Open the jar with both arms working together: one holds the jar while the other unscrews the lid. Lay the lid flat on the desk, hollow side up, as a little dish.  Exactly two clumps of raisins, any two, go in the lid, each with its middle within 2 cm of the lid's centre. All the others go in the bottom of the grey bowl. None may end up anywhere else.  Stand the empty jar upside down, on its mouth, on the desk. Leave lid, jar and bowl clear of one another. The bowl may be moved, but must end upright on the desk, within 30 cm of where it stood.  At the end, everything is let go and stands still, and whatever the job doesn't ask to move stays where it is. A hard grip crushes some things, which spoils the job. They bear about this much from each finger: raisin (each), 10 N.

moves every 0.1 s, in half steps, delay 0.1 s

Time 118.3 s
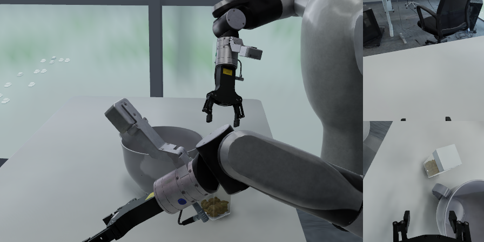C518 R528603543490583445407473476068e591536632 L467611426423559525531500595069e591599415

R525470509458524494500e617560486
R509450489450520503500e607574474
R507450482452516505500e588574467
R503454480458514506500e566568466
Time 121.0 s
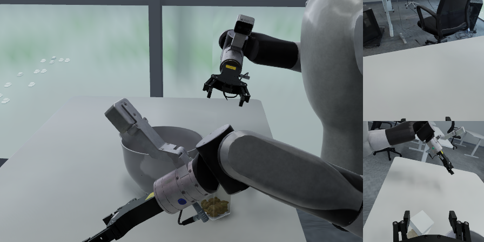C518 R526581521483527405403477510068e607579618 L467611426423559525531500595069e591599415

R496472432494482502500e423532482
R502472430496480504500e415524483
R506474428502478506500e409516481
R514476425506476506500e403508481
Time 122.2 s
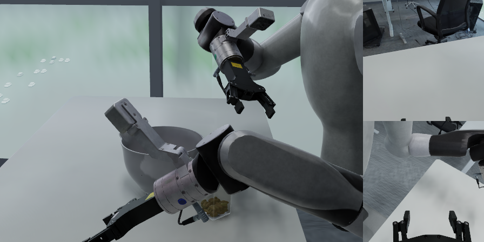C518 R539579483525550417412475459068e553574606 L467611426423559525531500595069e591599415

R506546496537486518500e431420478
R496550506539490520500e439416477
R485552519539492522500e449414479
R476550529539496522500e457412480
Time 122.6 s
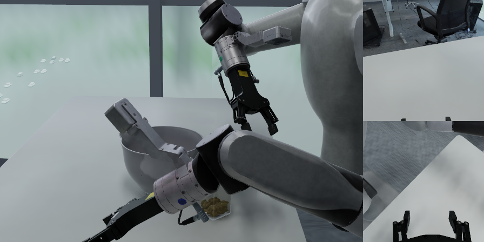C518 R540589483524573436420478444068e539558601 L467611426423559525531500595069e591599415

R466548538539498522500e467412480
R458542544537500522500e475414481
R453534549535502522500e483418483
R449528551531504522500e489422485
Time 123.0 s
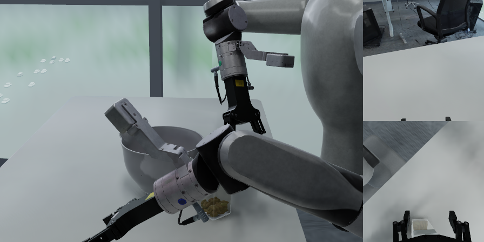C518 R534599491513590459423483438068e533541597 L467611426423559525531500595069e591599415

R449520551529506520500e493428486
R451514551527506519500e497436486
R454508547523506517500e501446488
R458504542519506515500e503454490
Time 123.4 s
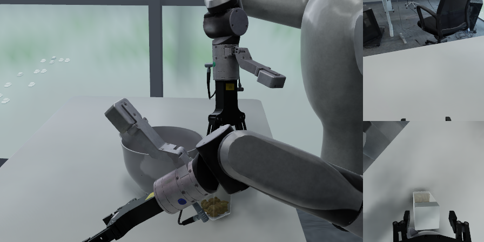C518 R525604502500598478423486438068e531528594 L467611426423559525531500595069e591599415

R466502534515504511500e504464492
R473500525511504509500e502474494
R483500515506504506500e502484496
R490500505e500492498
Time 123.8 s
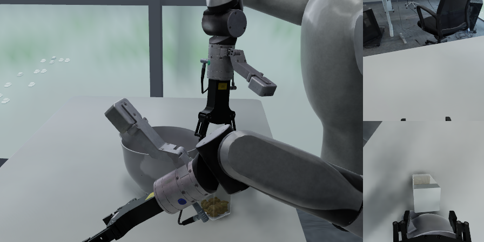C518 R520604508493599487422486439068e532521593 L467611426423559525531500595069e591599415

R496500500
hold
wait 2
R500510498506500498500
R504522496510498495500
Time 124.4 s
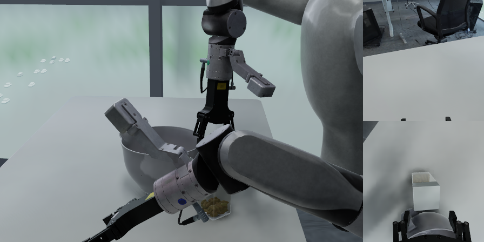C518 R519604508492599489421487440068e531521592 L467611426423559525531500595069e591599415

R508526494512498493500
R508524494512498493500
R506522494510498493500e490486462
R504514496506500496500e495482474
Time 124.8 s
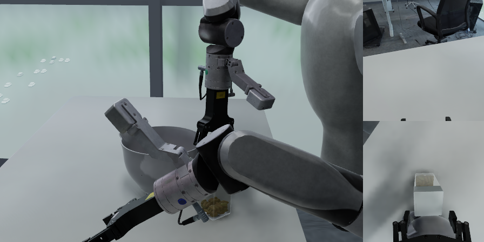C518 R520609507496600496422495438068e529520586 L467611426423559525531500595069e591599415

R498510498
R500514498
R502516500502500498500
R502516500
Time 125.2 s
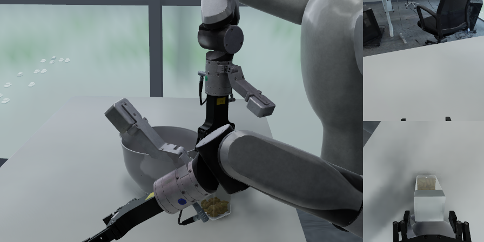C518 R520611506497600498421497438068e528519582 L467611426423559525531500595069e591599415

R502516500504500500500e497494484
R500514500e497492484
R498508500
R500508498500498498500
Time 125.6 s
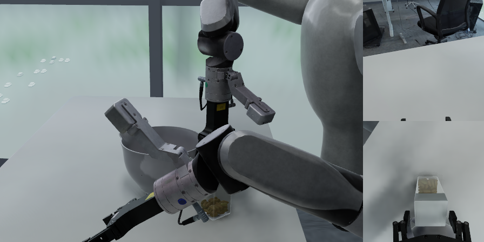C518 R520614507498600500421498438068e527519580 L467611426423559525531500595069e591599415

R502510498
R502510500
R502508500
R500508500
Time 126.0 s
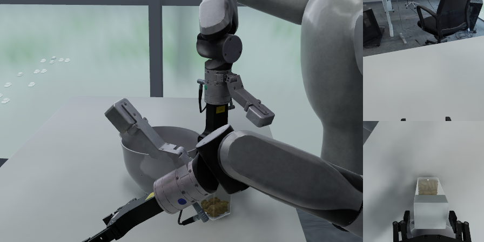C518 R520616506498600500422499438068e527519579 L467611426423559525531500595069e591599415

R500510500
R500510500
R500508500
R500508500
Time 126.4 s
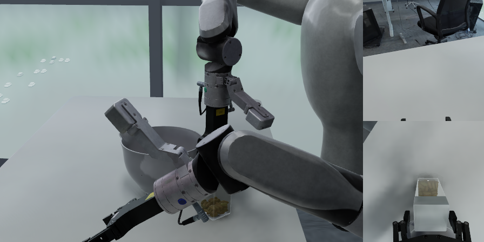C518 R520617506498600500422499438068e527520579 L467611426423559525531500595069e591599415

R500510498
R500510498
R502510500
R502506500
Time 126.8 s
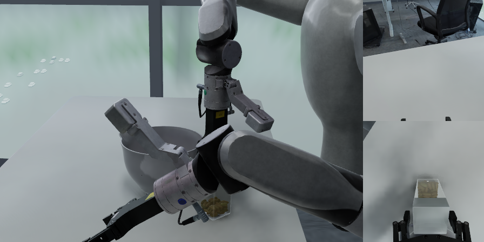C518 R520618506498600500422499438068e526521579 L467611426423559525531500595069e591599415

hold
hold
hold
R500502500500500500460
R500500500500500500460
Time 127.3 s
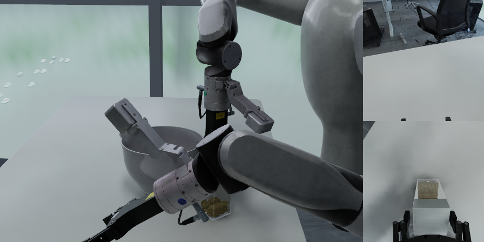C518 R520619506498600500422499438063e526521579 L467611426423559525531500595069e591599415

R500500500500500500460
R500500500500500500460
R500500500500500500460
R500488500
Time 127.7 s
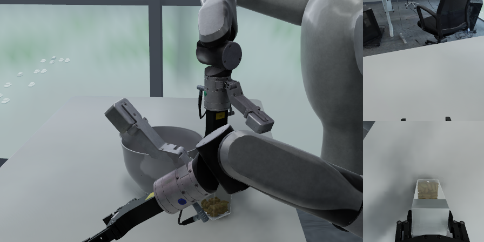C518 R520619506498600500422499438057e526521579 L467611426423559525531500595069e591599415

R500476500
R498468500
R496470500
R498470500
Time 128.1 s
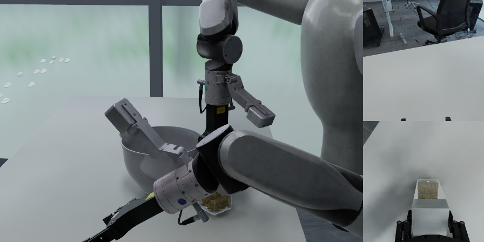C518 R521615506499600500422499438057e527519579 L467611426423559525531500595069e591599415

R498468500
R498466500
R498470500e510468499
R498482500e508474498
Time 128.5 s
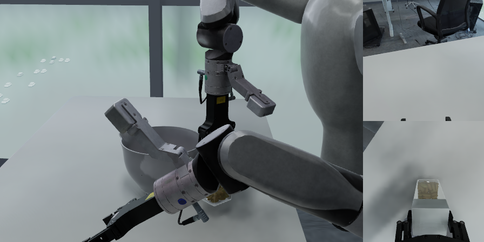C518 R521610506499600500422499438057e528516580 L467611426423559525531500595069e591599415

R494492502
hold
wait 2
R498494498498502500490e502498506
R494482494490506499490e505504524
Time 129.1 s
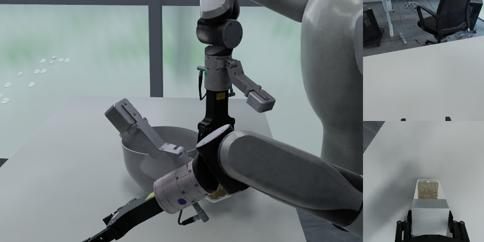C518 R520608506499600500422499438057e529513581 L467611426423559525531500595069e591599415

R484466493478514497490e513512551
R472450496470520496490e522522577
R462436500464526496490e533528590
R453424511458530496490e548534602
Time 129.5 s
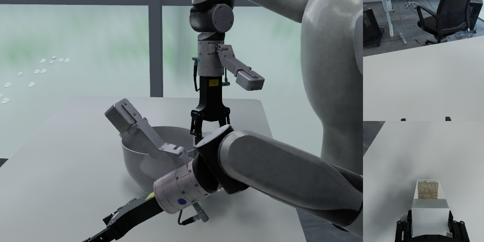C518 R516600505499599484416491447057e533516591 L467611426423559525531500595069e591599415

R441414525454534500490e562538609
R434406544454536502490e576540606
R435404560456536506490e587540597
R436406574458538510490e595538587
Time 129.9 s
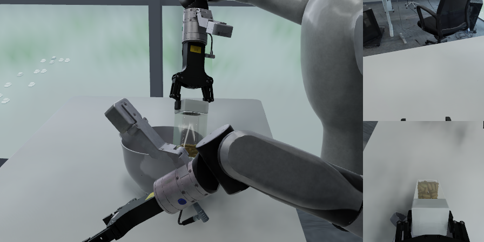C518 R505581510491588454406477473057e545523611 L467611426423559525531500595069e591599415

R442412583465536512490e596534573
R451424587471532512490e591530557
R464436580476528509490e580524544
R475454565484522507490e562516529
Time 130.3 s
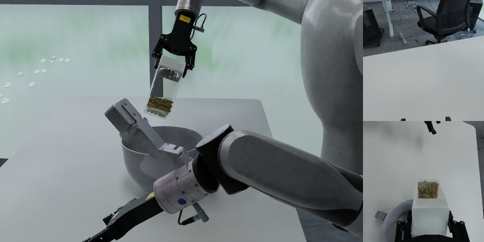C518 R494564526472574438406466502057e563529625 L467611426423559525531500595069e591599415

R486472539490512507490e539510516
R495490516496504502490e516504507
R500498504
hold
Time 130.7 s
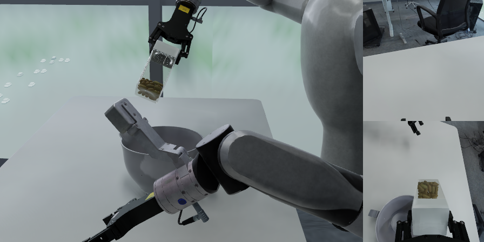C518 R491559533465569437408463511057e570531628 L467611426423559525531500595069e591599415

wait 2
L498502500496500500500e498500498
L492504498488502501500e494496492
L484506499476504501500e487492483
L474506497464506504500e481486473
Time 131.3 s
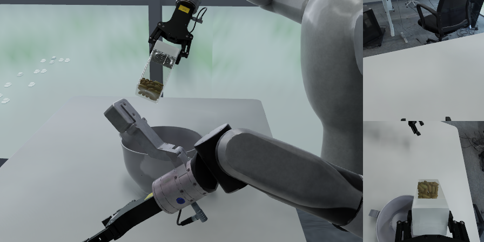C518 R491559533465569437408464512057e570531628 L466612426423560522532506595069e590598414

L468504498454508506500e478482467
L464500494445510511500e474478461
L460492496437514513500e472472457
L460484500431516516500e467466454
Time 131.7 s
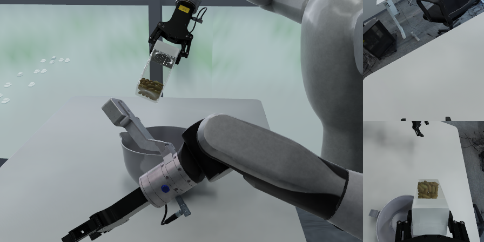C518 R491559533465569437408464512057e570531628 L459612424420560504535541584069e585594407

L460472506427520522500e469462454
L465466514425524526500e471456451
L473464523425526528500e473452451
L482462535425530528500e473448453
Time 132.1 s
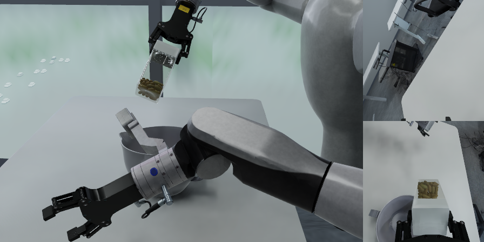C518 R491559533465569437408464512057e570531628 L451605425410542488533583544069e579586398

L492468546427534528500e478446455
L505474554431536528500e482444459
L519488559437538525500e486446463
L531500560443540523500e490446466
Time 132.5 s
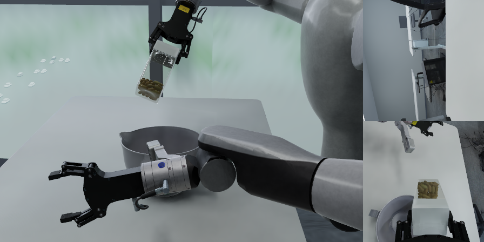C518 R491559533465569437408464512057e570531628 L450597436401516497516598489069e575576389

L541512556449538519500e494448470
L545520548455536514500e497454474
L546524540463532512500e499460480
L542526530472526508500e499466484
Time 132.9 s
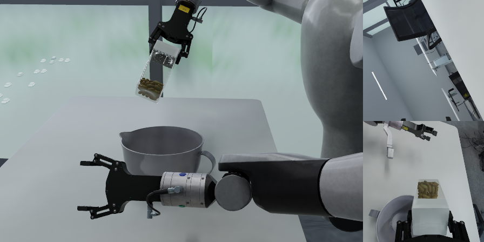C518 R491559533465569437408464512057e570531628 L459599448402505521494589454069e574566383

L533522520480520503500e499476488
L521512509488510503500e500484494
L508506504494504502500e500494498
hold
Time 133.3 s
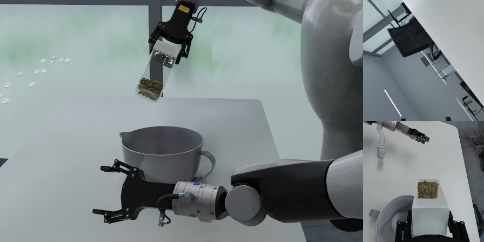C518 R491559533465569437408464512057e570531628 L464603452405505531486582445069e574562381

hold
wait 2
L494486508498504506500e496502502
L484452529495512522500e484506507
L475412559490524545500e469514514
